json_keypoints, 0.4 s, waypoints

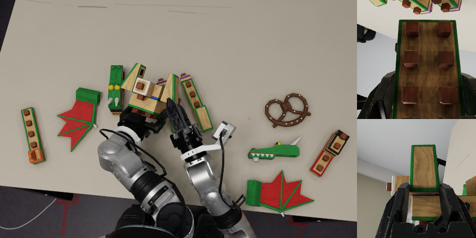R 351 6 221, 87 48 9, 23 -25 -94, 31. L 361 55 158, 81 -36 -46, 30 93 -20, 63. Camera 99 -30 919, 30 3 -95, 9 -100 0
{"right": {"points": [246.4, -51.4, 209.7, 345.4, 12.2, 244.6, 357.3, -0.4, 196.7]}, "left": {"points": [263.7, 98.0, 213.7, 373.5, 94.0, 150.0, 348.6, 16.1, 166.5]}}

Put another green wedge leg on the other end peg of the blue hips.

{"right": {"points": [245.7, -40.7, 208.3, 345.5, 24.2, 226.1, 350.1, 19.1, 207.3]}, "left": {"points": [265.3, 90.4, 216.2, 368.0, 60.3, 158.0, 352.7, 21.6, 166.5]}}
